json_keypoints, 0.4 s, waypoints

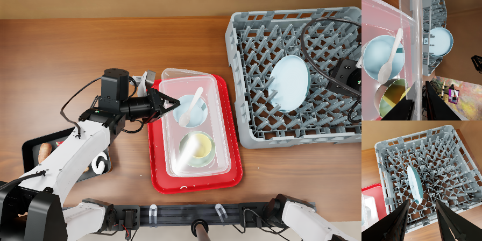R 320 -346 319, 61 -17 -77, -28 -96 0, 42. L 308 39 178, 25 -87 -43, 5 -44 90, 12. Camera 65 29 789, 30 -1 -95, -2 -100 0
{"right": {"points": [246.2, -325.4, 411.3, 328.1, -316.5, 318.6, 310.9, -376.2, 318.5]}, "left": {"points": [278.6, 142.8, 230.0, 309.0, 31.8, 192.4, 307.3, 45.9, 163.3]}}

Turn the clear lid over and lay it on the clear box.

{"right": {"points": [246.3, -325.5, 411.2, 328.2, -316.6, 318.5, 310.8, -376.3, 318.4]}, "left": {"points": [277.0, 139.2, 229.1, 306.2, 23.5, 200.2, 304.0, 46.0, 153.9]}}
